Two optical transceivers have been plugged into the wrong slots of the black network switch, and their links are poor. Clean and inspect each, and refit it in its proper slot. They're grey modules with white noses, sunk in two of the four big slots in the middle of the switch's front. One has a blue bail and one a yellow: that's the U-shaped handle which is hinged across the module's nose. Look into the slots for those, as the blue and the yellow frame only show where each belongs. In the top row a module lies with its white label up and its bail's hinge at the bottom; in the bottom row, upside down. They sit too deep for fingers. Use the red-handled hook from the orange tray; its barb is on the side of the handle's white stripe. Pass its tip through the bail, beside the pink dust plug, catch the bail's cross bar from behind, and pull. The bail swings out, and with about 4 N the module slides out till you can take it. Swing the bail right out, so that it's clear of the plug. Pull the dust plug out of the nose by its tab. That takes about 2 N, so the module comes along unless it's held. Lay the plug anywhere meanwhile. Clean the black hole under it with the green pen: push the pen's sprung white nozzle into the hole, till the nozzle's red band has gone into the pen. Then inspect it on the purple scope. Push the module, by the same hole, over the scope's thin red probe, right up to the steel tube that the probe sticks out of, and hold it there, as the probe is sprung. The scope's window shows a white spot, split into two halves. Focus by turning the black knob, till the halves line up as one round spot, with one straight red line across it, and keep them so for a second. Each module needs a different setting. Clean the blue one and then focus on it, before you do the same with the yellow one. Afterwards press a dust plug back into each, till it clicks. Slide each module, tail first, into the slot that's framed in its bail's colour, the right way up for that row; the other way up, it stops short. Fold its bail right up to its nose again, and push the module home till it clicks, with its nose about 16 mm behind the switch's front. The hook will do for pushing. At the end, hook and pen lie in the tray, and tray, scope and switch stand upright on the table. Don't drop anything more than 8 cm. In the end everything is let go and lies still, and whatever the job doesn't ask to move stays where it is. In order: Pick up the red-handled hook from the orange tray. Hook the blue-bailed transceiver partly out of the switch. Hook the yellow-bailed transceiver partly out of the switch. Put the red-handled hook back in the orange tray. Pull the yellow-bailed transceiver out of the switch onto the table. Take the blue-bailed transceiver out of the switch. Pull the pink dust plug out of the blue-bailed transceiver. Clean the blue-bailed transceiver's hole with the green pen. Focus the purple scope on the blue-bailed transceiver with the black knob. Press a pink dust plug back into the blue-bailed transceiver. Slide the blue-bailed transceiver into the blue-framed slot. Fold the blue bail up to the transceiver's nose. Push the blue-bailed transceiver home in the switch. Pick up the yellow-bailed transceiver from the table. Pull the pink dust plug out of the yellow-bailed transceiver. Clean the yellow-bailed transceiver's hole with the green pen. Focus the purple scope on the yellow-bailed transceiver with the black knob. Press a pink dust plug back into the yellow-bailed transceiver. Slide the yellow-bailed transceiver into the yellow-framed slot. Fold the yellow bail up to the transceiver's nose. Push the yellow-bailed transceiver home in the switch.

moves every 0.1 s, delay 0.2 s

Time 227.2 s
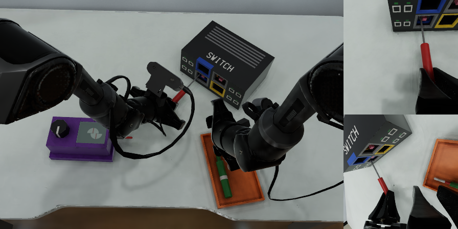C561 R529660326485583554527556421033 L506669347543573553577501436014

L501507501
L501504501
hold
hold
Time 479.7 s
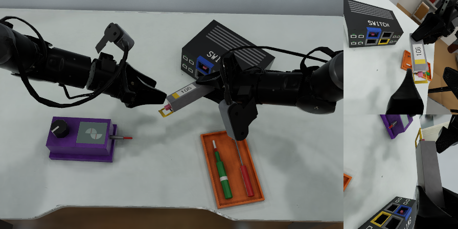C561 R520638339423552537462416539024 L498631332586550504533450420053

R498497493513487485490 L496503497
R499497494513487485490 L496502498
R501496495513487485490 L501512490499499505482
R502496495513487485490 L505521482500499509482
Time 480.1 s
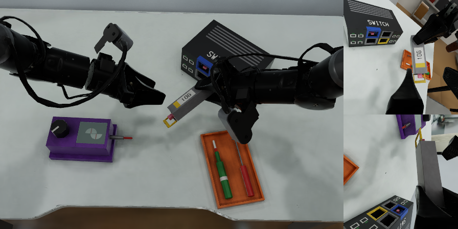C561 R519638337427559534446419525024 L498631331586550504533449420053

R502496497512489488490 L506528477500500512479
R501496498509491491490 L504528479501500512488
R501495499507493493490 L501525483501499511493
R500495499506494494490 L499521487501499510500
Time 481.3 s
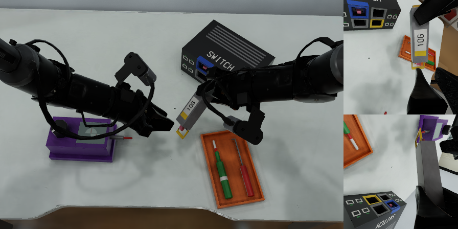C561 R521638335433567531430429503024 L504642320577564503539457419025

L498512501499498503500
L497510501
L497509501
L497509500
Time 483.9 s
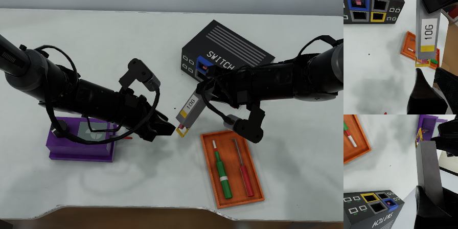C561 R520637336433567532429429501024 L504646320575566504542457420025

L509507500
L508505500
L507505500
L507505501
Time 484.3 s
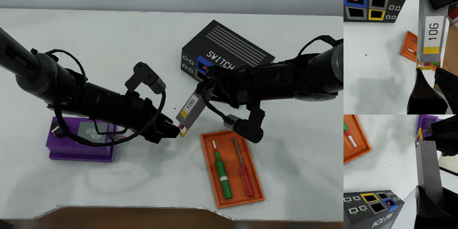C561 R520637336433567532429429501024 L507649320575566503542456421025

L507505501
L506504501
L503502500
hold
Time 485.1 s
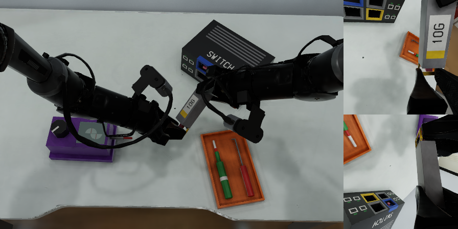C561 R520637336433567532429429501024 L509651320575566503542456421025

L500500500499500500489
L500500500500500500493
L500500500500500500493
L500500500500500500493
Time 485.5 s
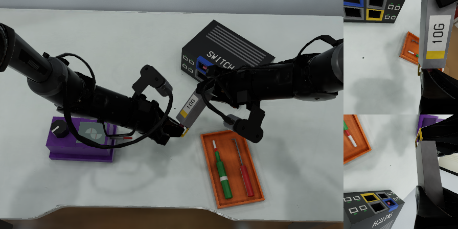C561 R520637336433567532429429501024 L509651320575566503542456421009

L497503497
L493505495
L491507492
L488509489
L482508487
L476506485
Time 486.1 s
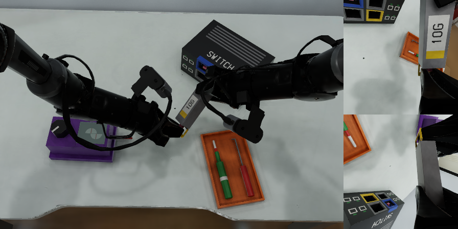C561 R520637335433567531429429500024 L509651320576565505542457420009

R503491514500504505490 L478510499500497504493
R504482526501507509490 L484511515504495507493
R503481526501506510490 L492507522506495506493
R502478526502505512490 L492508528507493508493
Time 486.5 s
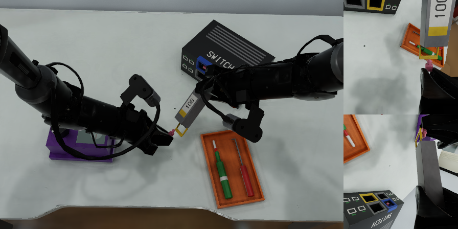C561 R521635339432565534431427503024 L503654318573568506545459421009

R502476527502504513490 L491510532507493509493
R503473530502505515490 L490511536508492510493
R501481521501503511490 L492508526506494507493
R503481519501502511490 L491507524505494508493
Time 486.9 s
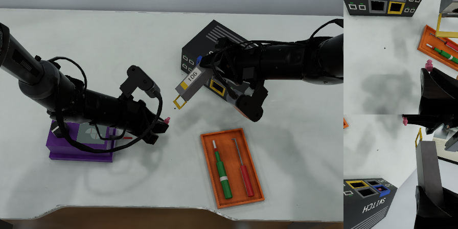C561 R522627349427554542442419504024 L500657329566573517554470421009

R506479521501502512490 L490508527505493509493
R509474526502503514490 L488509532506492511493
R506480519501502511490 L490506524504494508493
R507479517502502511490 L487507526504492510493
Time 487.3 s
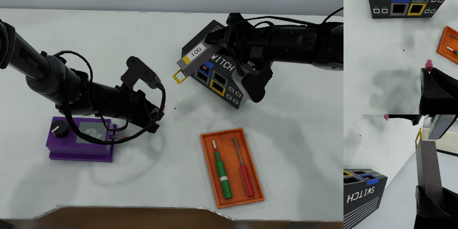C561 R525619357423544547452412504024 L497660337557578527562481424009

R509477518502502512490 L483508530504490513493
R509480517502501511490 L484507528503491512493
R505488511501500507490 L480507528501489514493
R501496504499499504490 L477508528500487516493
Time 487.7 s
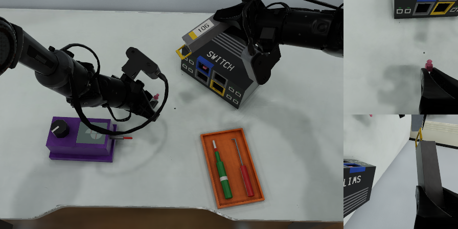C561 R528611364421534551462408502024 L493662347543583535570493429009

R498501499 L476509525496486518493
R498503498 L476510519493485518493
R498503499 L481509507487486516493
R498502499 L486508497483488514493
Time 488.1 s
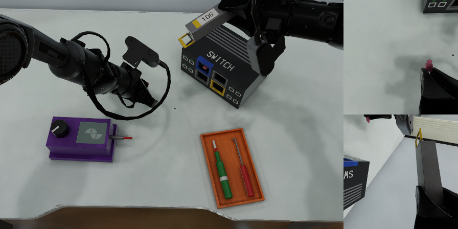C561 R529610365420532551464407502024 L486665355522590539580506440009

R498502499 L497505484479491510493
R498502499 L505503476476493507493
R498502499 L506502480483496503493
R498502499 L505507485488498501493
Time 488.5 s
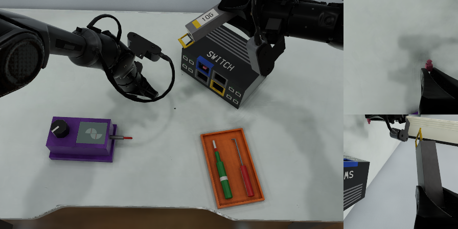C561 R529610365420532551464407502024 L484667353505598521586506449008

R499502499 L504512490493499500493
L503514493494500500493
L503512494495500500493
L503509495496500500493
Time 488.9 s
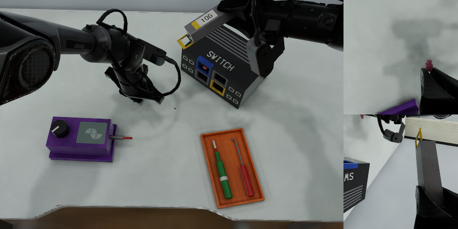C561 R528610364419532550465406502024 L485671349505599511586501450008

L502507498
L501507500
L500508501
L500508501
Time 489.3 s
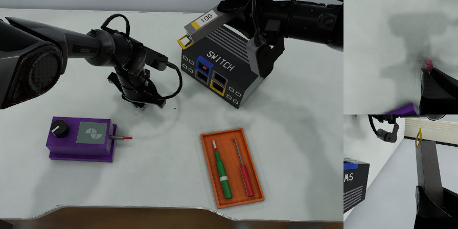C561 R528610364419531550465406502024 L486674348505600507586500450009

L500505501
L500502502
hold
hold
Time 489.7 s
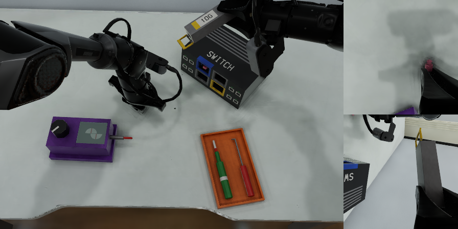C561 R528610364419531550465406502024 L486676348504600507586500450009

hold
hold
L499500500501500500515
L499500500501500500515
L499500500501500500511
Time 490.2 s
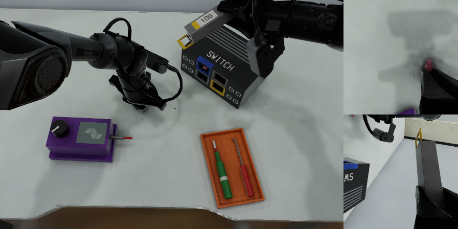C561 R528610364419531550465406502024 L486676348504600507586500450011

hold
hold
hold
L501487499500499500500
L503475498
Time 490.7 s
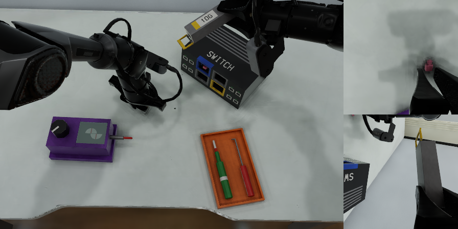C561 R528610364419531550465406502024 L486676348504600507586500450022

L516472492499494500500
L528473487499490500500
L529481485498490500500
L532486483499488500507
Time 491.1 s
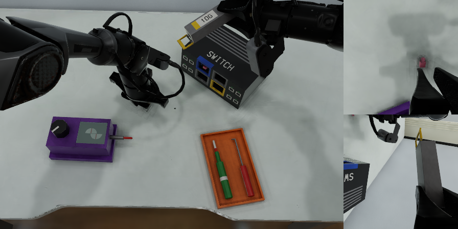C561 R528610364419531550465406502024 L490670346505600507589499454022

L533487483499487500507
L534488482499486500500
L535488480499485500500
L535489478499485501500
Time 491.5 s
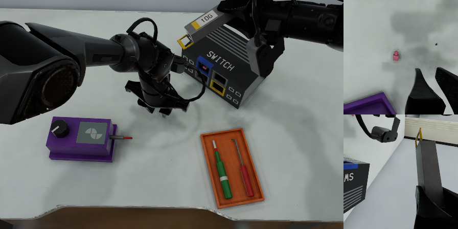C561 R528610364419531550465406502024 L501668340504600506594498465028

L532491477499485501500
L531492475499485501507
L530493473499485502507
L528494473499485502500
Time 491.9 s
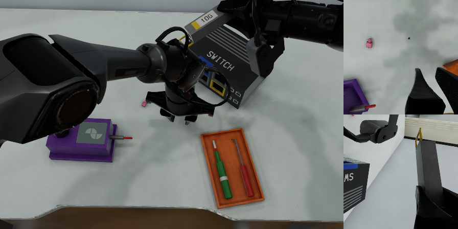C561 R528610364419531550465406502024 L513665332504600506598498480030

L527493471500485502500
L527492470500484502500
L525492471500484502500
L523493472501485501500
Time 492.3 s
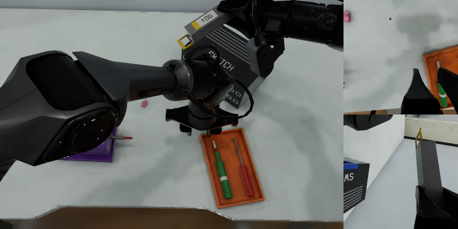C561 R528610364419531550465406502024 L523663323502600506600499496034

L519495474501486501500
L516496478501488502500
L513496482501490502500
L508497488501493502500
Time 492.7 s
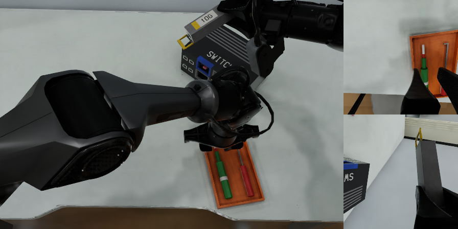C561 R528610364419531550465406502024 L531661313501600507599498510034

L503503493500495501500
L500507497500497501500
L499509499
L501509500
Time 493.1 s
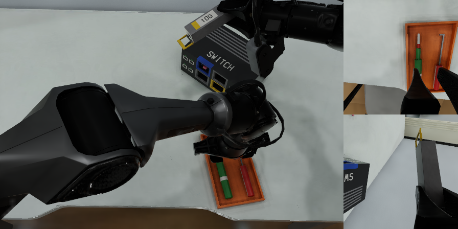C561 R528610364419531550465406502024 L533661310500600508599499516034

L502509500
L503508501
L504507501502499500500
L504504501
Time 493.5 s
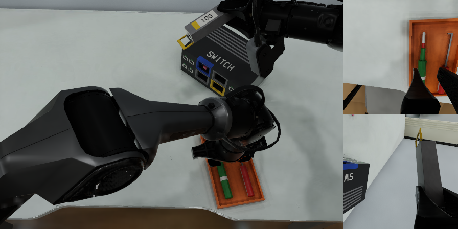C561 R528610364419531550465406502024 L532665309498600507599501517034

L503501502
L503499502
L502499502
L502499502
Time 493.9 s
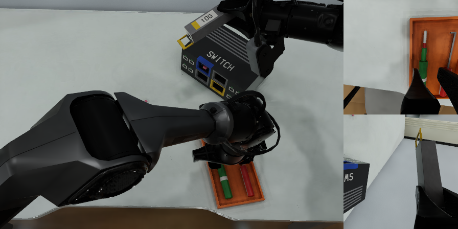C561 R528610364419531550465406502024 L533666309497600507599501517034

L502499502
L502499502
L502499502
L502499502
L502499502
L502499502
L502499502
L502499502
L501499501
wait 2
L500506500500499500500
L500512500
L500515499
L501514500
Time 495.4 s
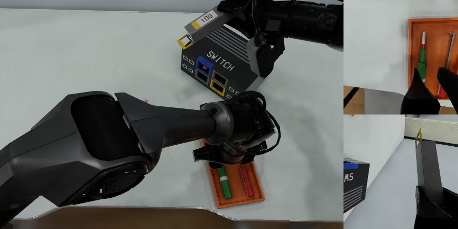C561 R528610364419531550465406502024 L533668309498600508598501518034

L501511501500499499500
L502509501
L502506502
L501506502
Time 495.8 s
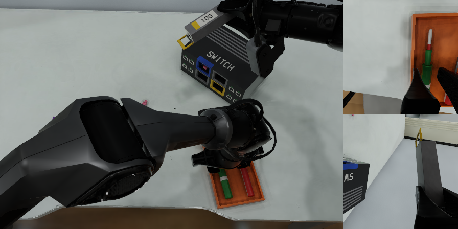C561 R528610364419531550465406502024 L533672308498600507598501518034

L501506502
L501507502
L501505502
L501503503
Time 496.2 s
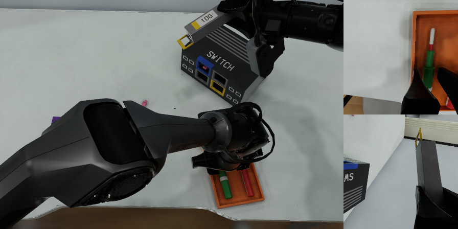C561 R528610364419531550465406502024 L533674308498600507598501518034

L500501503
L500500502
L500500502
L500500503
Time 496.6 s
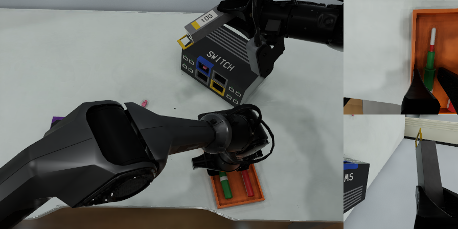C561 R528610364419531550465406502024 L533675308498600508598500518034

L500500502
L500500502
L500500502
L500500502
L500500502
L500500502
L500499502
L499499502501499500466
L499500502501499500466
L499500501500499500480
L499500501500500500486
L499500501500500500486
